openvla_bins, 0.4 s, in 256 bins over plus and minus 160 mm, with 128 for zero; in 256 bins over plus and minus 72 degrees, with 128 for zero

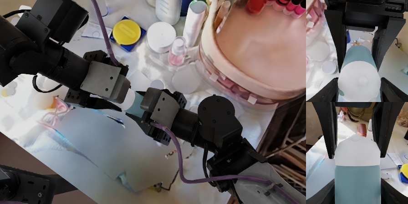R -34 7 557, -87 -34 36, 41 -90 13, 43. L -65 -11 526, 68 39 62, -33 92 -21, 45. Camera 704, 0 -26 -97

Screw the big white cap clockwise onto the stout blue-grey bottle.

128 128 128 127 128 128 237 128 128 128 128 128 128 0
